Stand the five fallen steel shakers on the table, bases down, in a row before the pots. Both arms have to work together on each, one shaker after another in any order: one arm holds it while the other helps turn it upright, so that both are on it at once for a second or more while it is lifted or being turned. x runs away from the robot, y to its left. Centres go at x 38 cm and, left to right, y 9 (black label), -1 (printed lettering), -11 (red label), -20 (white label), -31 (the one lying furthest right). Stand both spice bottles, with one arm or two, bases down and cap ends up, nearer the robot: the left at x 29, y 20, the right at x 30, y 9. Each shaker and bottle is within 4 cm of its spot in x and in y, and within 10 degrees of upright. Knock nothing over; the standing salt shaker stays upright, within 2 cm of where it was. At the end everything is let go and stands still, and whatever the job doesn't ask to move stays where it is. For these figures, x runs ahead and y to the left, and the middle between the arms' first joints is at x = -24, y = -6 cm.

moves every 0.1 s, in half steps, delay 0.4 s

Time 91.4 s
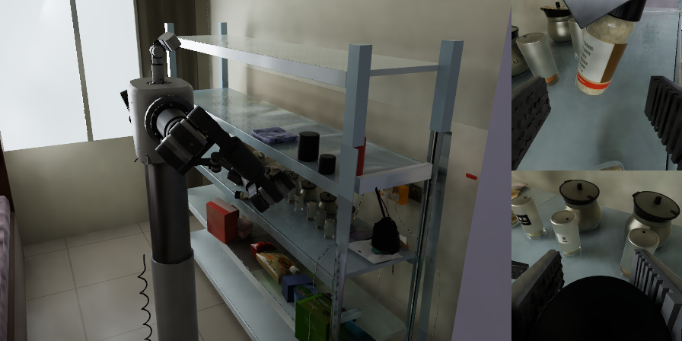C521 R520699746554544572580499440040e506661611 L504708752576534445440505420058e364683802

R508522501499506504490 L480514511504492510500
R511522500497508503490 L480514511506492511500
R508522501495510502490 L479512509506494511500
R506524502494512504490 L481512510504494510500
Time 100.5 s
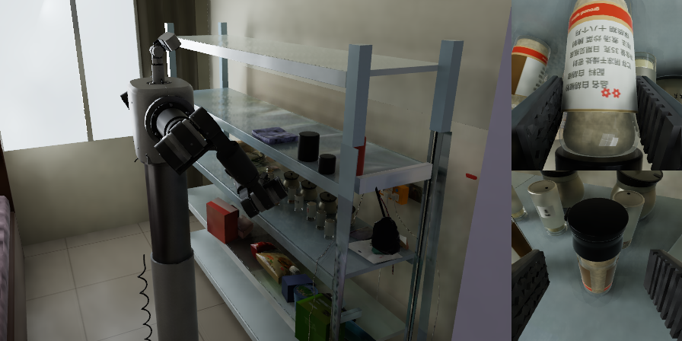C521 R517705739560551562572500430058e498667612 L510713770576563484512511599039e373681806

L500508500e496506488
L499504497498500499519
L500502500500500500519
L491494501500500500508
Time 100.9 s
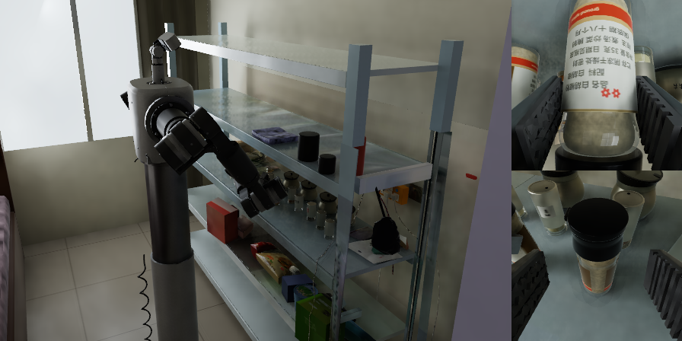C521 R517705739560551562572500430058e498667612 L511714769578562491511500599039e374682803

L482486501
L477484504
L476482506
L477482504
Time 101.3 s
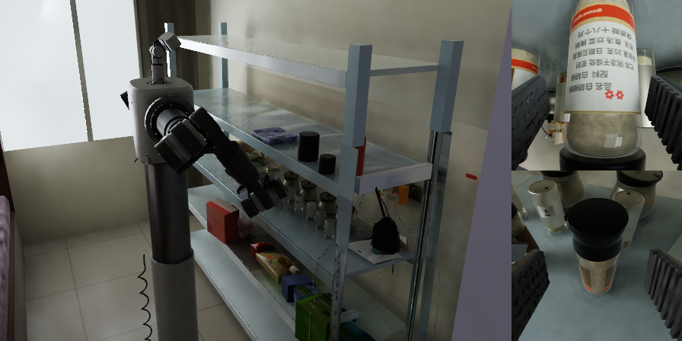C521 R517705739560551562572500430058e498667612 L511715769578562490512501599058e373683802

L477484504
L477484504
L477482504
L477482504e480500496
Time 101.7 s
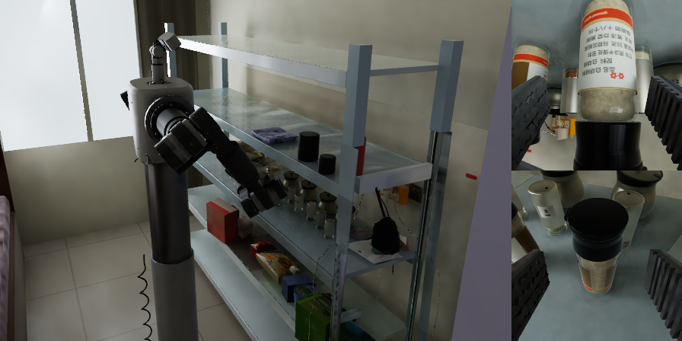C521 R517705739560551562572500430058e498667612 L507711769578561490512501599058e370682803

L476484506e479500494
L477484504
L477484504
L477484504
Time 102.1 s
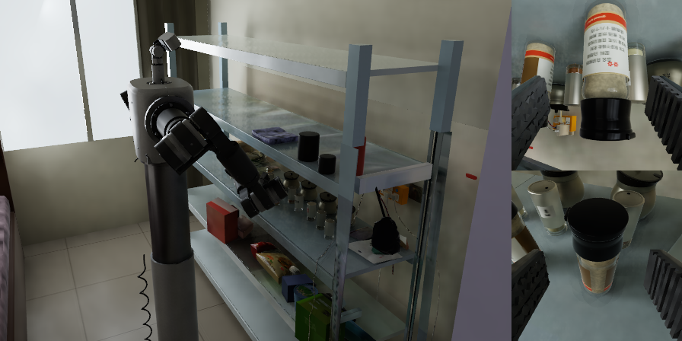C521 R517705739560551562572500430058e498667612 L502707769578561490512501599058e366681805

L477484504
L486490503
L495496502e497504492
Le499506491
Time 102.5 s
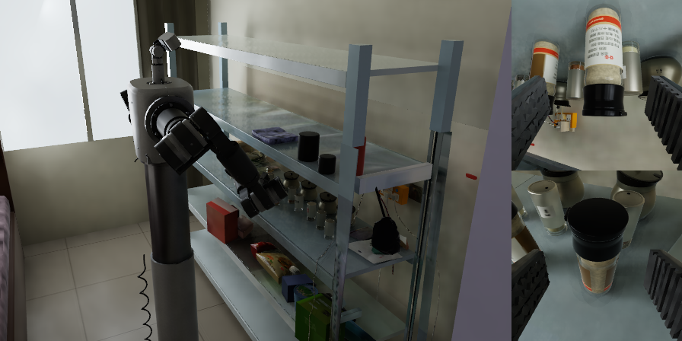C521 R517705739560551562572500430058e498667612 L498704770578561490512501599058e362680805

hold
hold
hold
hold
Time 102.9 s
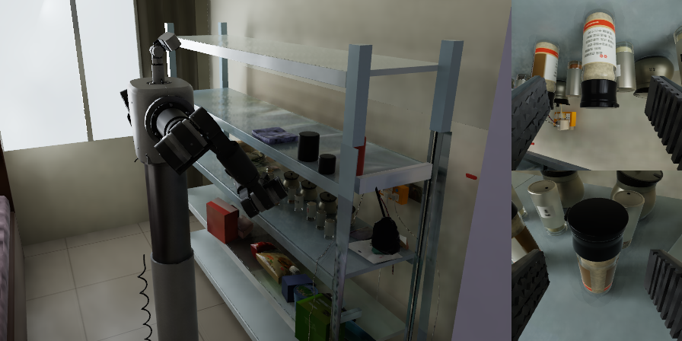C521 R517705739560551562572500430058e498667612 L495702771578562491511500599058e359679806

hold
hold
hold
hold
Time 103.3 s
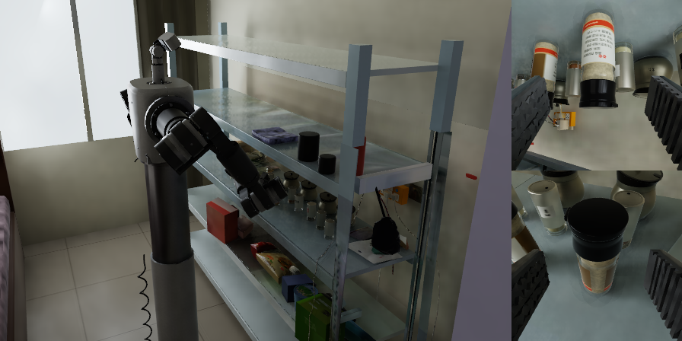C521 R517705739560551562572500430058e498667612 L495702771578562491511501599058e359679806

hold
hold
hold
hold
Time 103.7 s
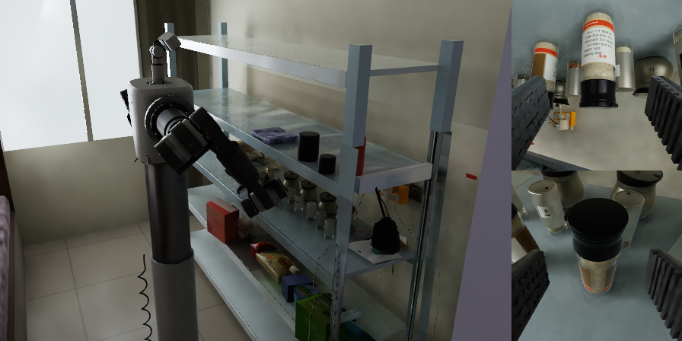C521 R517705739560551562572500430058e498667612 L495702771578562491511501599058e359679806

hold
hold
hold
hold
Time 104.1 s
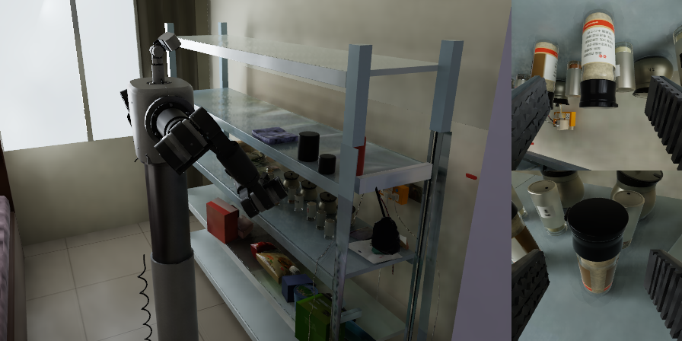C521 R517705739560551562572500430058e498667612 L495702771578562491511501599058e359679806

done
